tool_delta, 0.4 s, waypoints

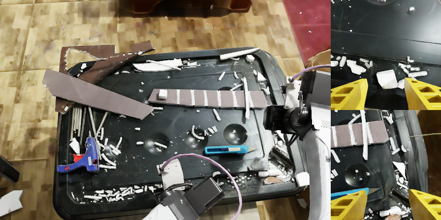R 297 718 321, 5 91 42, 99 0 -11, 51. L 5 833 160, -13 87 47, 97 1 26, 46. Camera 866, -1 90 44, 100 2 0

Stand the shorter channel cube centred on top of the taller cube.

R500500500500500500501 L493500514501501500501
